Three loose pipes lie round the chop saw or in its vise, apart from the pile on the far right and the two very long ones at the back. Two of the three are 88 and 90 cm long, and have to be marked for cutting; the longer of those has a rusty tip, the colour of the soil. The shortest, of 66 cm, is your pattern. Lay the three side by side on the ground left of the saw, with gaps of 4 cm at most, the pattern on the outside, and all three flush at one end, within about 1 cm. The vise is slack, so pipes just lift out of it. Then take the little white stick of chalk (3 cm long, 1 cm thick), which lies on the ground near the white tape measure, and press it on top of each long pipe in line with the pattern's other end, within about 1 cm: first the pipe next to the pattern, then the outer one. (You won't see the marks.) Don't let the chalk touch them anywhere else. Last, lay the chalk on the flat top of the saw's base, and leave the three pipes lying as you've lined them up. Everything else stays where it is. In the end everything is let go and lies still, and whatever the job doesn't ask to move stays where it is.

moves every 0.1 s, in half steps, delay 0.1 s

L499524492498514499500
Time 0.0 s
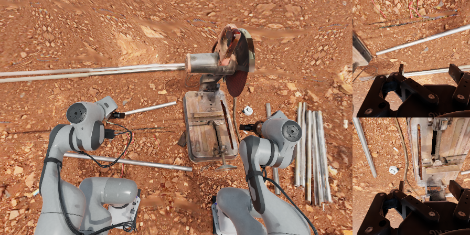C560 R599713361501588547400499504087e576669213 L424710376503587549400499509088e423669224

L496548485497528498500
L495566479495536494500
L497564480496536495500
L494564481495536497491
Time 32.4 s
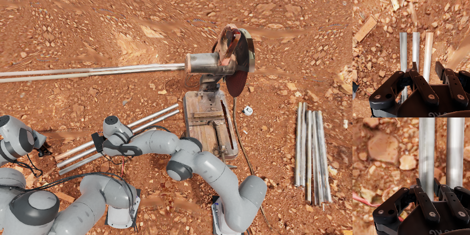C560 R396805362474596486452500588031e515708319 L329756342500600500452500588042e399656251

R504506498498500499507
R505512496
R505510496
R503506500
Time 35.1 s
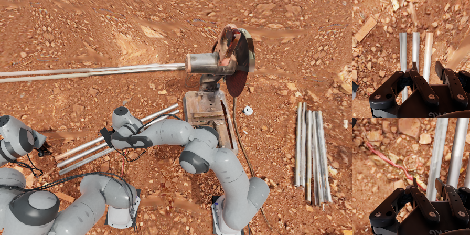C560 R417787363478596484441500581041e529681321 L329756342500600500452500588042e399656251

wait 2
R530494499501496498500
R560488499501490498500
R576482500501488498500
R573482498500488500500
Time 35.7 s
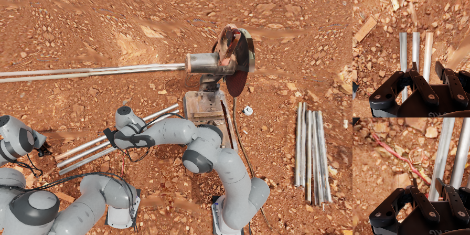C560 R424786363480597483437500578041e533676320 L329756342500600500452500588042e399656251

R567486496501486498500
R568486497501486498500
R568484497501488498500
R571486497501488498500
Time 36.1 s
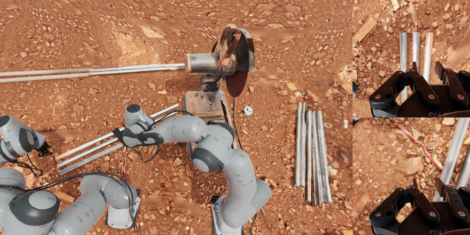C560 R439782363483597482430501571041e541667318 L329756342500600500452500588042e399656251

R570486496503486500500
R568486497503486500500
R570486496501488498500
R570488496500488500500
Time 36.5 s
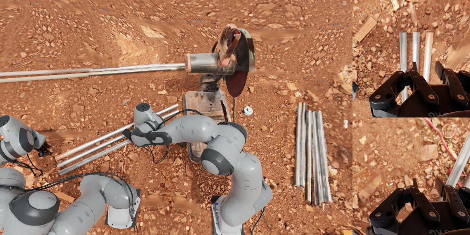C560 R454779363486597482423500564041e549659314 L329756342500600500452500588042e399656251

R570486496500488500500
R570486496503488500500
R568486495503488500500
R568488495501488498500
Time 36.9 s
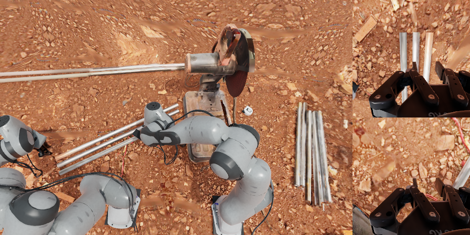C560 R468777362488598482417500556041e556653309 L329756342500600500452500588042e399656251

R571488497501486498500
R568488497501486498500
R568486495503488500500
R570486496503488500500
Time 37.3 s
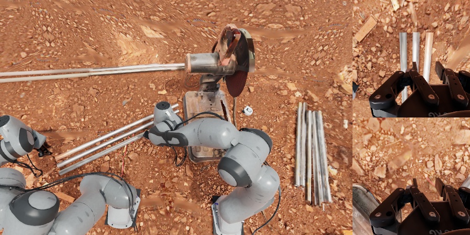C560 R483774362491598482412501548041e562648302 L329756342500600500452500588042e399656251

R571488497503488500500
R570486496500488500500
R568486497500488500500
R570484498501486498500
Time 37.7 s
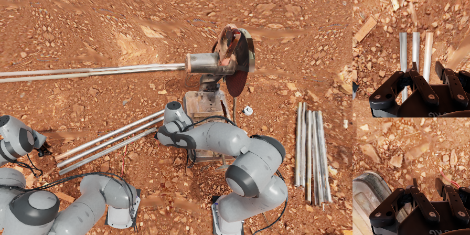C560 R498772361493598483408500540041e567645294 L329756342500600500452500588042e399656251

R570484498503486500500
R568484497503488500500
R569482500503488500500
R568482502501486498500
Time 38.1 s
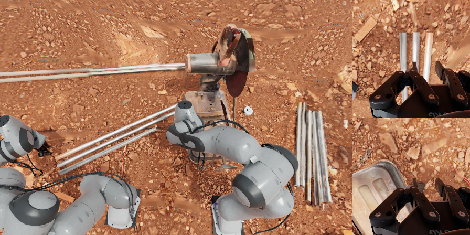C560 R512769361495599484405500530041e572642285 L329756342500600500452500588042e399656251

R568480502501486498500
R569482503503486500500
R570480501503486500500
R570482501501486498500
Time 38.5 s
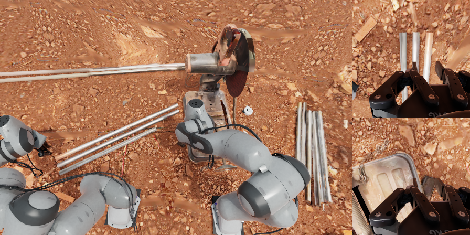C560 R526765361497599485402500520041e575641278 L329756342500600500452500588042e399656251

R568480502500486500500
R569482503502488501500
R570482501503488500500
R569484500503486500500
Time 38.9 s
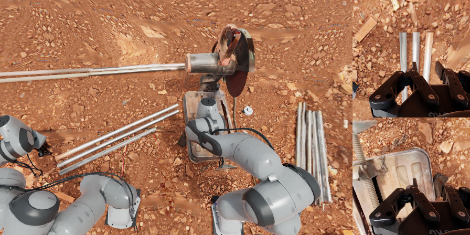C560 R541761362498599486401500511041e578641271 L329756342500600500452500588042e399656251

R569486500501486498500
R572488500501488498500
R573488498503488500500
R570488496503486500500
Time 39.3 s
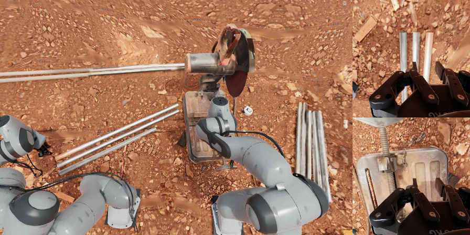C560 R555758362500599488400500501041e581642264 L329756342500600500452500588042e399656251

R573492494503486500500
R571494494503488500500
R571498494502490501500
R571500494503488500500
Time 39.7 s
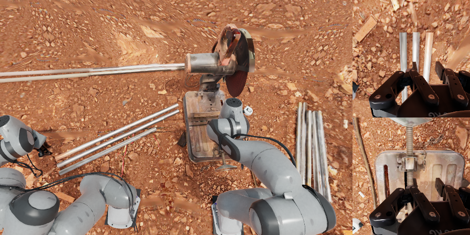C560 R570757361501599489400500492041e583643259 L329756342500600500452500588042e399656251

R571502494501488498500
R571504494503488500500
R571508497502488501500
R571510497503488500500
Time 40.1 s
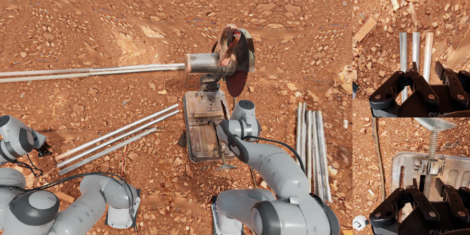C560 R585758359502600491402500483041e584643256 L329756342500600500452500588042e399656251

R570514501503488500494
R568516505503488500494
R570520506502488501500
R567524513503486500500
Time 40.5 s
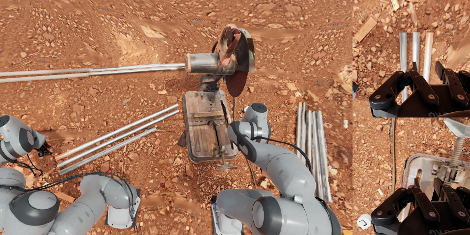C560 R599761359502600492403500474035e585643257 L329756342500600500452500588042e399656251

R564526521503486500500
R561530524503486500500
R557532534502486501495
R552534540502486501495
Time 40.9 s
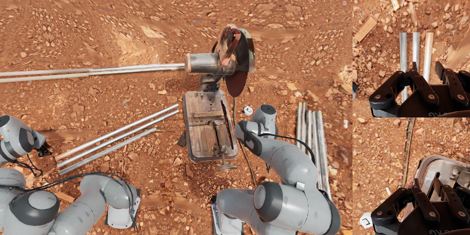C560 R612767363502600495407500464034e587642266 L329756342500600500452500588042e399656251

R546536545502486501500
R536538550503486502500
R532538552503488502500
R529538553502488501500
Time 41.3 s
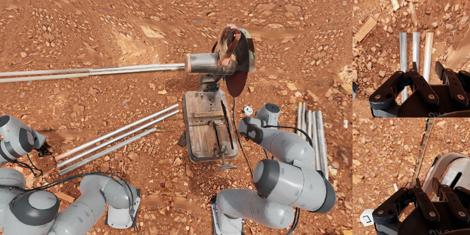C560 R621774372502600496411500454030e589642281 L329756342500600500452500588042e399656251

R526540556502488501500
R522542558502488501500
R521542557502488501500
R518544554502488501500
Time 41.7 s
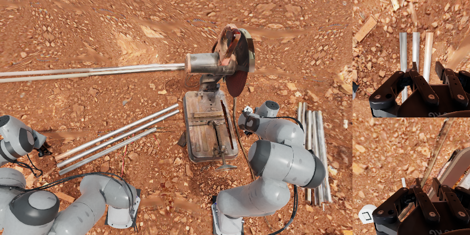C560 R626783383501600498416500446030e590645298 L329756342500600500452500588042e399656251

R513544554503490502500
R514544549502490501500
R510528534502494501500
R505524523502496501500
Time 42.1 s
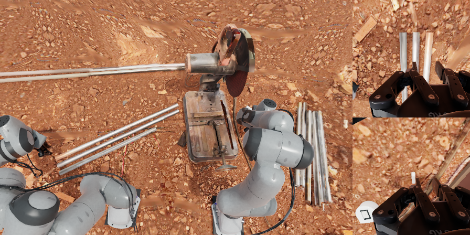C560 R629792392501600499420500440030e590651312 L329756342500600500452500588042e399656251

R503522517
R504530518
R504526518500498500500
R502516514
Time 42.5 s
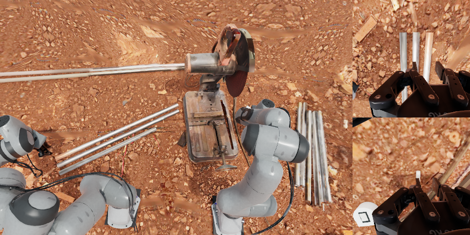C560 R629798396500600499421500439030e590654318 L329756342500600500452500588042e399656251

R503512510
R502512511500498500500
R502514511
R502514511
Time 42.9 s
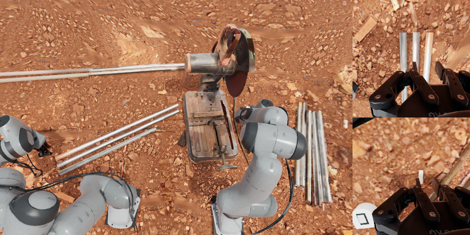C560 R629800397500600499422499438030e591656321 L329756342500600500452500588042e399656251

R503512510502498501500
R503506507
R502502504
hold
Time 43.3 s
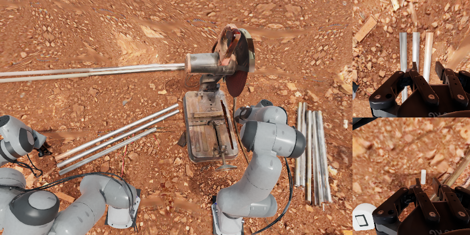C560 R630802398500600499422499437030e591657322 L329756342500600500452500588042e399656251

hold
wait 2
R500506503
R500512503501498498500
R500516503
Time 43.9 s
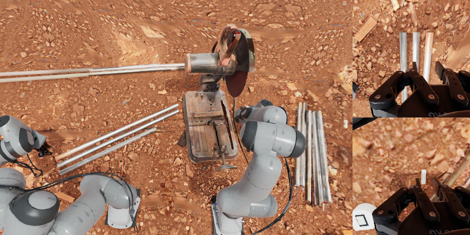C560 R630803399500600500422500437030e592658323 L329756342500600500452500588042e399656251

R500516503
R499514502
R500510503
R499508502
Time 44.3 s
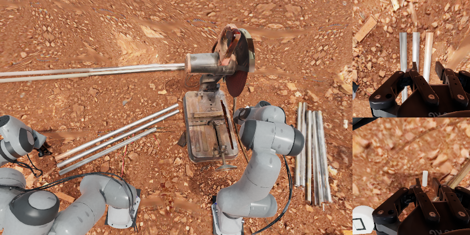C560 R630806399500600500423500436030e592659325 L329756342500600500452500588042e399656251

R502506501
R502506501
R502504501
R499504502
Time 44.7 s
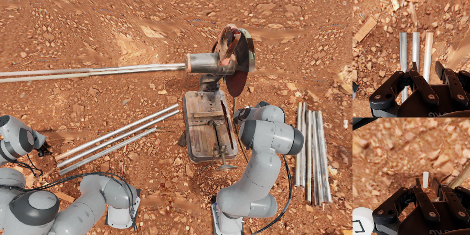C560 R630807399500600500423500436030e592660325 L329756342500600500452500588042e399656251

R499504502
R499504502
R502504501
R502504501
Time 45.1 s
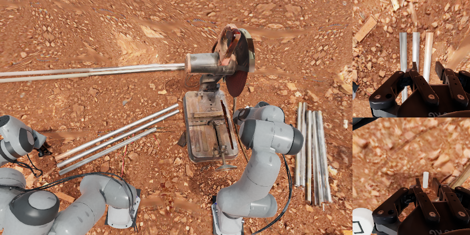C560 R630808399500600500423500436030e592660326 L329756342500600500452500588042e399656251

R502506501
R499506502
R499506502
R499508502
R499508502
R500500500
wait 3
R500498500500500500488
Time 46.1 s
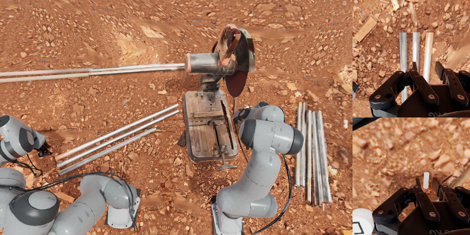C560 R630808399500600500423500436030e592660326 L329756342500600500452500588042e399656251

R500496500500500500488
R500496500500500500473
R500498500500500500481
R500498497500500500483
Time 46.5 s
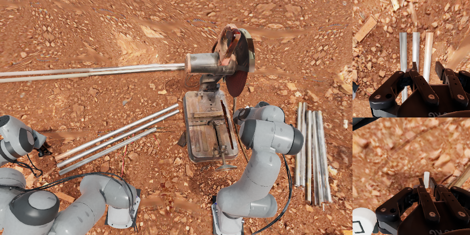C560 R630808399500600500423500436013e592660326 L329756342500600500452500588042e399656251

R500500497500500500490
R500498500500500500491
R502498501500500500491
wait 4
R498478499
R498454499
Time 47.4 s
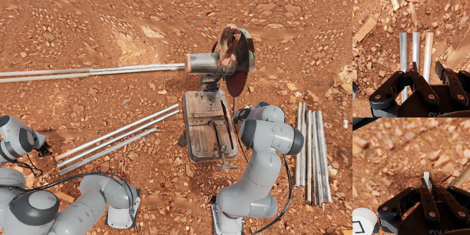C560 R630807399500600500423500436009e592659325 L329756342500600500452500588042e399656251

R498442499
R500448497
R500478497
R500496497
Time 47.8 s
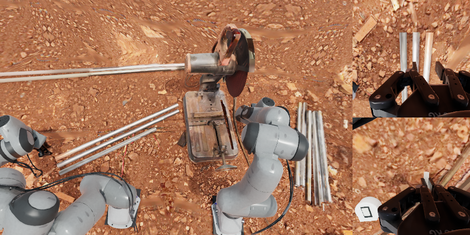C560 R630797399500600500423500436009e591655319 L329756342500600500452500588042e399656251

R501504498
hold
hold
hold
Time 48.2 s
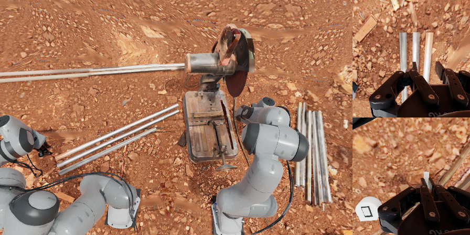C560 R630796399500600500423500436009e591655319 L329756342500600500452500588042e399656251

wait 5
R500494497
R498488496
R486456468502502501491
R477428439502502504491
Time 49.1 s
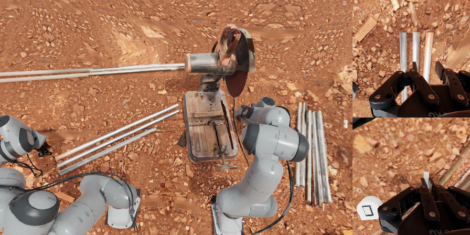C560 R630795398500600501423500437009e591653316 L329756342500600500452500588042e399656251

R464416420505502503491
R463424422505504503491
R451438431505504503491
R445434436505504503491
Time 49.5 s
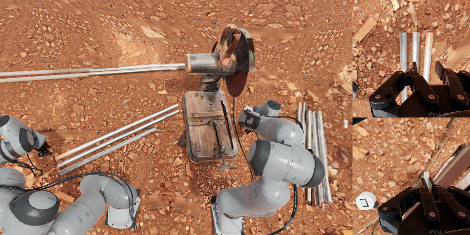C560 R623779384497600504421500439009e589644293 L329756342500600500452500588042e399656251

R434432448505504503491
R425434456505504503491
R416440477505504503491
R412444486505504503491
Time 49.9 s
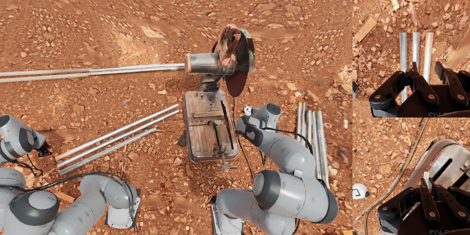C560 R608765375494599509419500441009e587641270 L329756342500600500452500588042e399656251

R419458496
R431470500503502502491
R439476506
R435478508503502502491
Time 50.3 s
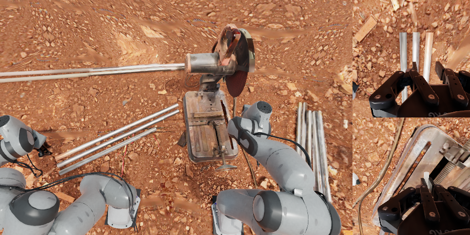C560 R592757375493599512418501443009e586642260 L329756342500600500452500588042e399656251

R433480508
R435482512502502504491
R433488514
R432494515503502502491
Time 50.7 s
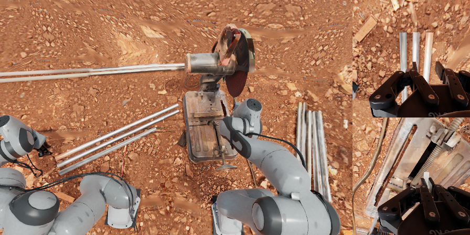C560 R578753378491599514417500444009e585643258 L329756342500600500452500588042e399656251

R431498517
R433504518503500502491
R436508518503500502491
R436514521503502502491
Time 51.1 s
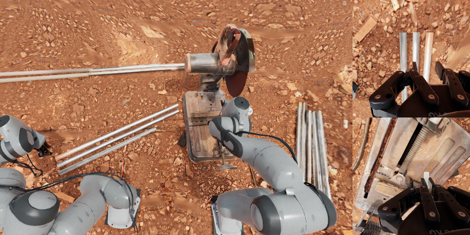C560 R564752381489598516417500444009e584642262 L329756342500600500452500588042e399656251

R434518519503502502491
R436520521
R439522520503500502491
R438524522506500502491
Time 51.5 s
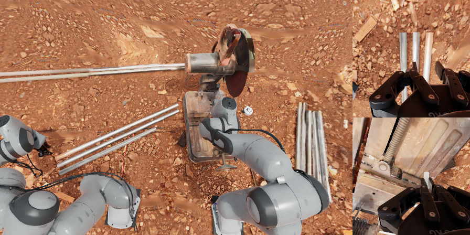C560 R550756385488598518417500445009e581641270 L329756342500600500452500588042e399656251

R436528521
R440530519503500502491
R439526523
R441526524503502502491
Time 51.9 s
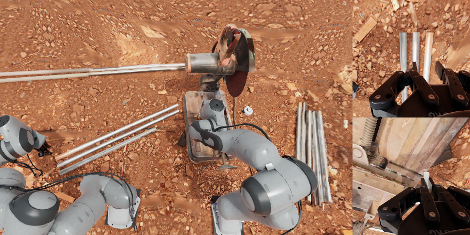C560 R537762389486597520417500445009e578641279 L329756342500600500452500588042e399656251

R439528523503502502491
R441528524506500502491
R441524524
R438524525503502502491
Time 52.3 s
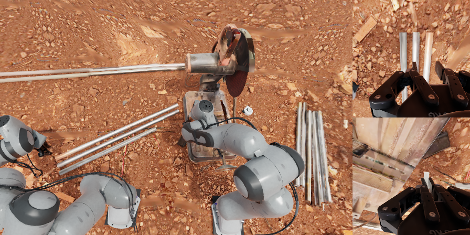C560 R524768394485596523416500445009e574643290 L329756342500600500452500588042e399656251

R440524526503502502491
R441524527
R440522526504500501491
R439520527506502502491
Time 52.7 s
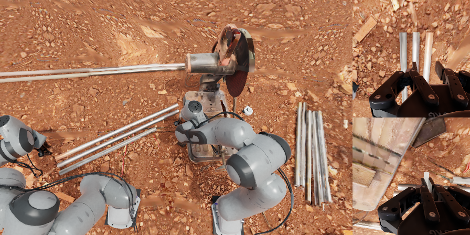C560 R511773399483595525416500446009e569646301 L329756342500600500452500588042e399656251

R439522527
R439522527503502502491
R439518530503500502491
R441520527506500502491
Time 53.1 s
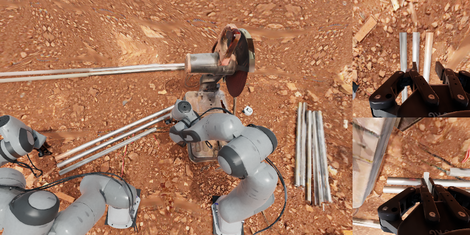C560 R498778404482594528415500447009e564651310 L329756342500600500452500588042e399656251

R440520526
R437520526503502502491
R439518530503502502491
R440520529504500501491
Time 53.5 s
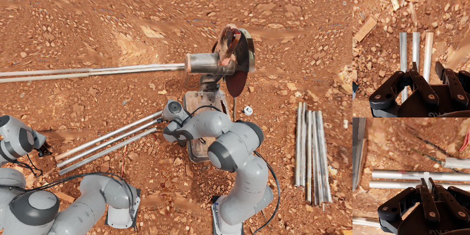C560 R485782409480593531415499447009e557658317 L329756342500600500452500588042e399656251

R440522526506500502491
R440522526
R447522526503502502491
R464514519
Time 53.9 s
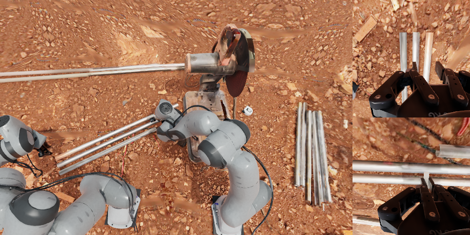C560 R472787414479592534415500447009e549665321 L329756342500600500452500588042e399656251

R476516513503500500491
R481516509
R479520509
R483516510502502501491
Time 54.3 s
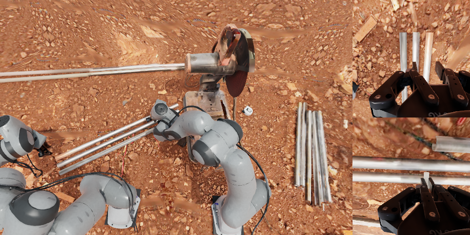C560 R466791416479591534415500447009e544670324 L329756342500600500452500588042e399656251

R489510509
R488508506
R489508505
R493508507
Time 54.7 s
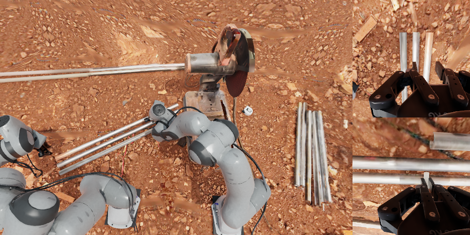C560 R463794418479591535415500448009e542673325 L329756342500600500452500588042e399656251

R491508506502500501491
R489506505
R495502504
hold
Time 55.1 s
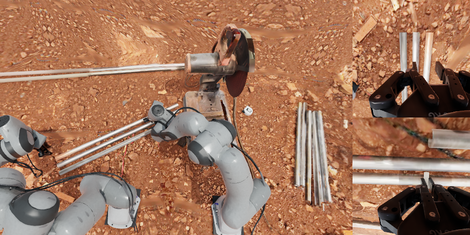C560 R461796418478591536415500448009e540675326 L329756342500600500452500588042e399656251

R503498502
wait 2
R501500498
R501504498
R500506497
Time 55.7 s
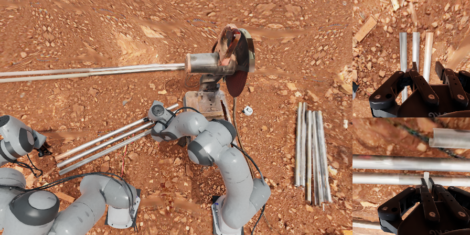C560 R462796419478591536415500448009e540675326 L329756342500600500452500588042e399656251

R498506499
R500506500
R499506502
R499506502
